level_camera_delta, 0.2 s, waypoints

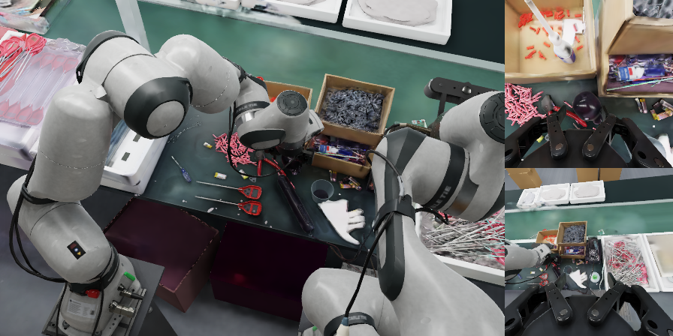R 357 747 514, 10 87 48, 96 4 -27, 89. L 111 1118 716, 6 98 19, 95 0 -31, 79. Camera 1151, 0 85 52, 100 0 0

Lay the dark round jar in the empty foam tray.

L507510507500500500499
